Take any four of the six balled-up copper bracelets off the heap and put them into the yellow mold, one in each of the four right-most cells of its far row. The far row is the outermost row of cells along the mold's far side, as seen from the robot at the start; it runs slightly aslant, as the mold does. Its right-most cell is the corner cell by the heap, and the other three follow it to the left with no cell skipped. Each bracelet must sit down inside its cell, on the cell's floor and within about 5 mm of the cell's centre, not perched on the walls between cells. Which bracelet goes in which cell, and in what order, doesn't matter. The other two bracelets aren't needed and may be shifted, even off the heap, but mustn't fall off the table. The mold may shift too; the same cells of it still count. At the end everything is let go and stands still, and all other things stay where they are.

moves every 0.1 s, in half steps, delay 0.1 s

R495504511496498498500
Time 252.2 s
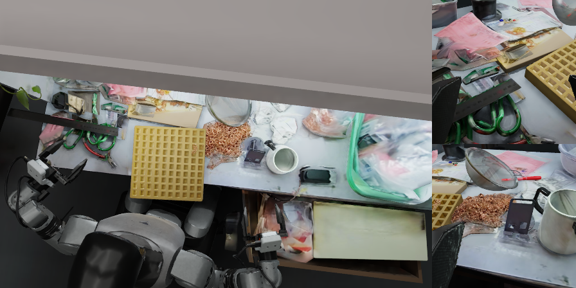C586 R535709225491525596600503509082e503718170 L405711264562528573577496437082e399718198

R489508521492498499500
R480516542484496496500
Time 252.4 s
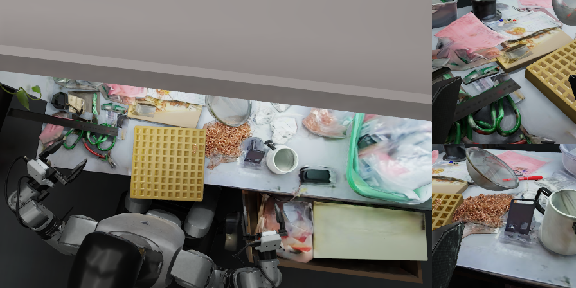C586 R535710226490526596599504509082e503718170 L405711264562528573577496437082e399718198

R473522554480494496500e526490496
R467528566476492494500e537488505
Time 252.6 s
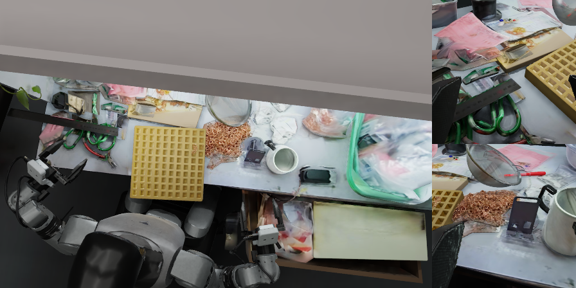C586 R533711230490531595599503510082e504718170 L405711264562528573577496437082e399718198

R460532572474490495500
R456534577473490497500
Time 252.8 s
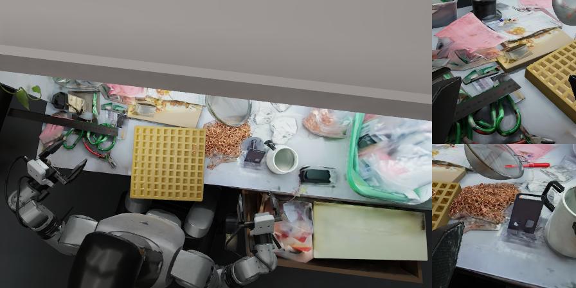C586 R531713235488538592599501512082e508717171 L405711264562528573577496437082e399718198

R460538574469492496500
R461542570469494496500
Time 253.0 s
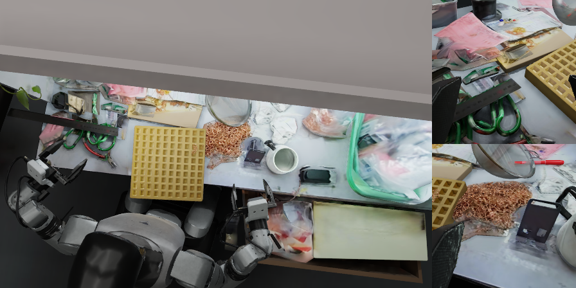C586 R527716243485545588599501516082e513716175 L405711264562528573577496437082e399718198

R462546569467494495500
R463548567467494495500
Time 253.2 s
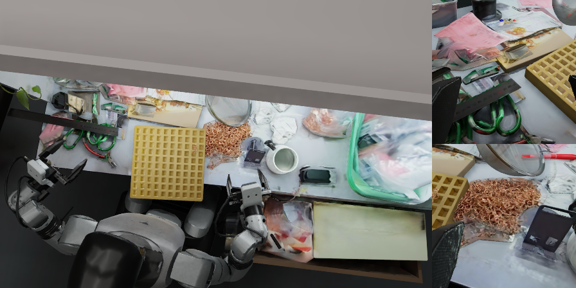C586 R523718250484552584598500519082e518716183 L405711264562528573577496437082e399718198

R466550564466494494500
R467554562467494495500
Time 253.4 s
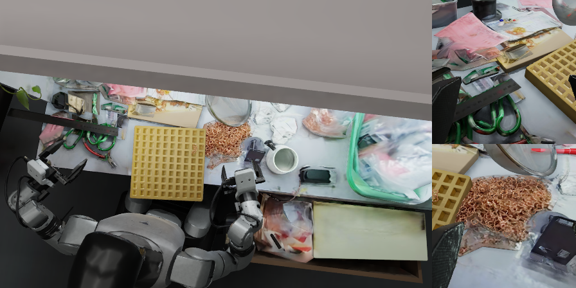C586 R520722256483560578598500521082e521715191 L405711264562528573577496437082e399718198

R464554563467494495500
R461550560469494496500e522464575
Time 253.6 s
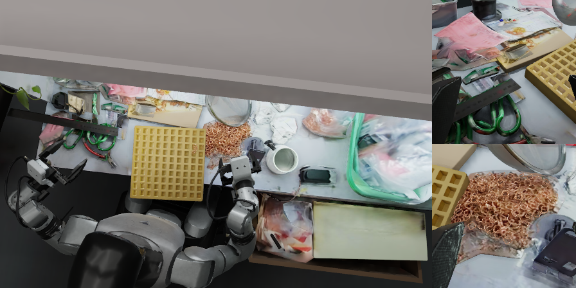C586 R518726262484567573598499522082e523713198 L405711264562528573577496437082e399718198

R461546551470492498500e511466572
R467540536476492501500
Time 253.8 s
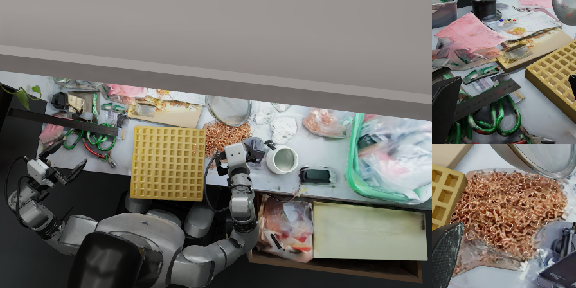C586 R515730267485574566597499524082e524710204 L405711264562528573577496437082e399718198

R480530531484496497500
R490514519492498499500
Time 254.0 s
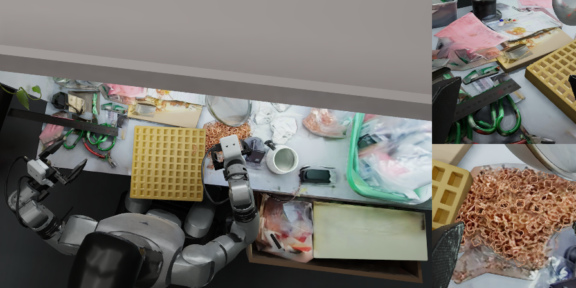C586 R513734270483579559596501526082e524709209 L405711264562528573577496437082e399718198

R496500514
R502492510
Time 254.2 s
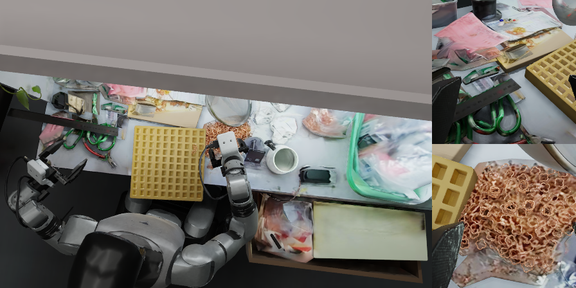C586 R511737271482581556596502527082e524708210 L405711264562528573577496437082e399718198

R502486512507500499500
R502486512507500499500
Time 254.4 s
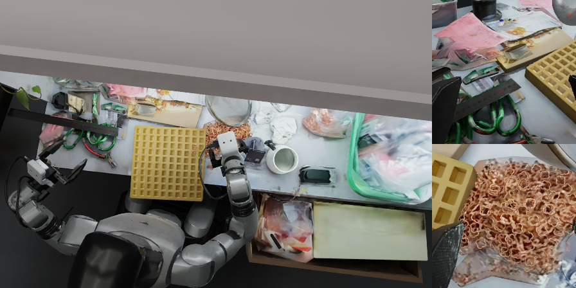C586 R511737270482581556596502527082e524708210 L405711264562528573577496437082e399718198

R502486510505500498500
R502486510
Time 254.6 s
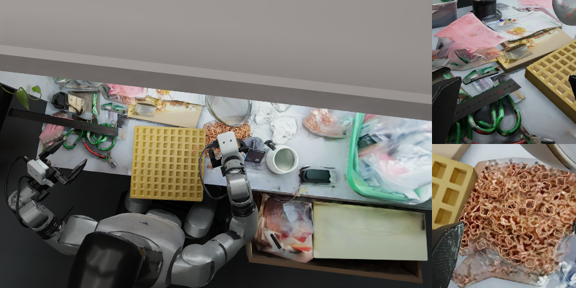C586 R511737271482581556596503527082e524709210 L405711264562528573577496437082e399718198

R502486510
R502486510
R504486510505500498500
R502486510505500498500
R502486512507500499500
R503486512507500499500
R502484512507500499500
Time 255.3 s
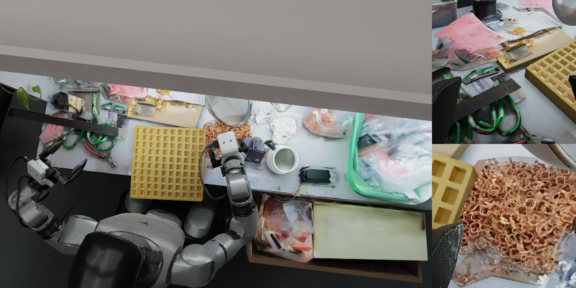C586 R511737271482581556596502527082e524708210 L405711264562528573577496437082e399718198

R504486510
R502486510
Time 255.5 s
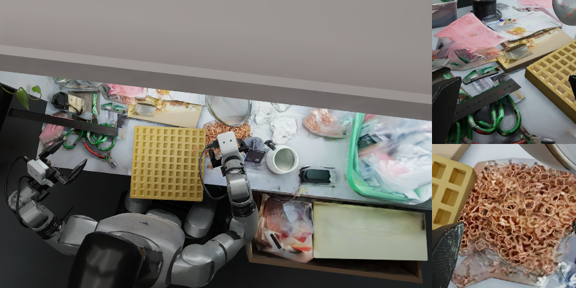C586 R511737271482581556596502527082e524708210 L405711264562528573577496437082e399718198

R502486510
R502486510
R502486510
R502486510
R503488508
R503488508
R503488508
R503488508
R503488508
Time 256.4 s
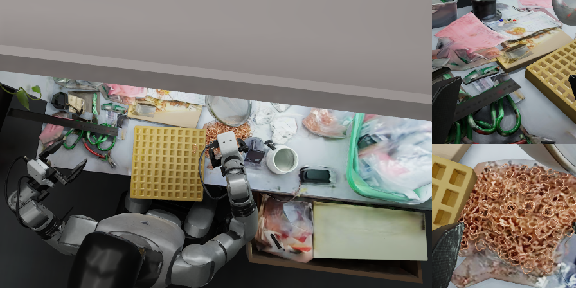C586 R511737271482580557596502528082e524708210 L405711264562528573577496437082e399718198

R502490505
R502492505
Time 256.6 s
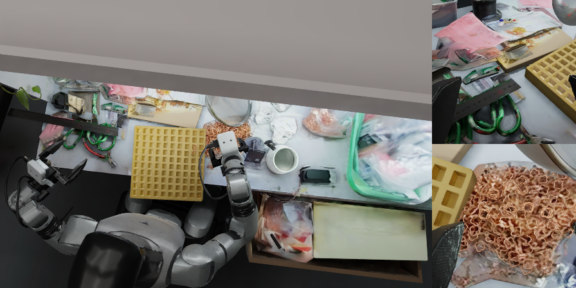C586 R511736271482580557596502528082e524708210 L405711264562528573577496437082e399718198

R502492505
R502494505
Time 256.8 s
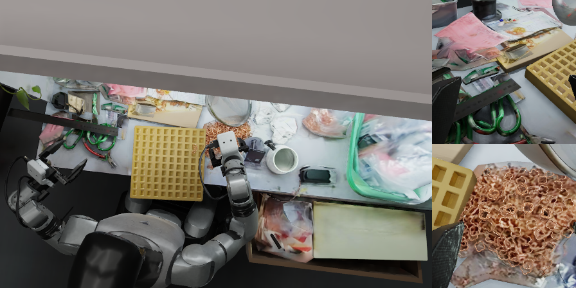C586 R511736271482580557596501528082e524708210 L405711264562528573577496437082e399718198

R502494505
R496496505503504499483
R488498503503506499483
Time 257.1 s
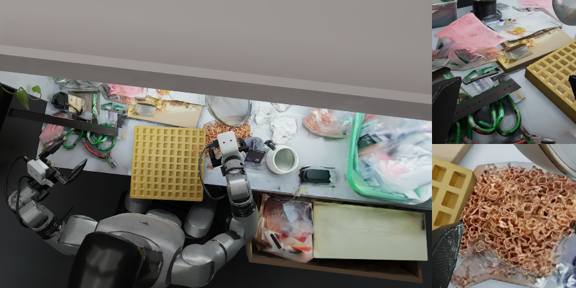C586 R511736271482580557596501527078e524709211 L405711264562528573577496437082e399718198

R478504501501510498473
R464510498499512502481
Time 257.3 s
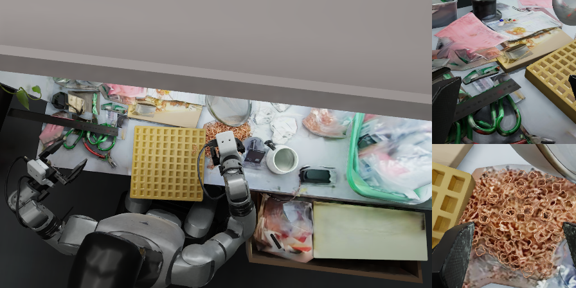C586 R511736272486580559597499524062e522710211 L405711264562528573577496437082e399718198

R455516498500512504473
R459520500500512504482
